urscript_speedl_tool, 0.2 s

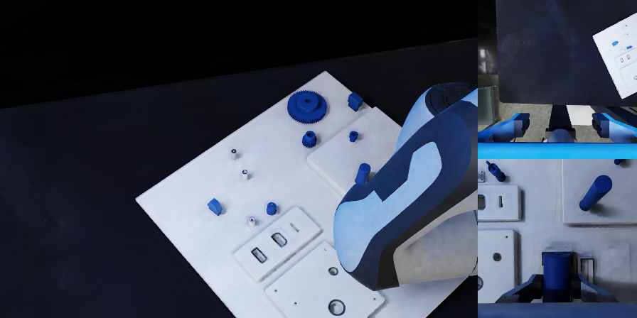R 208 713 349, 0 100 0, 77 0 64, 32. L -269 443 133, 1 100 -4, 97 0 23, 78. Camera 750, 0 83 56, 100 0 0

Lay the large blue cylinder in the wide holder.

speedl(in_tool([0.000, -0.001, 0.011, 0.00, 0.00, 0.00]), a=5) # right
rq_move(255) # right
speedl(in_tool([0.000, 0.000, 0.000, 0.00, 0.00, 0.00]), a=5) # left
rq_move(0) # left
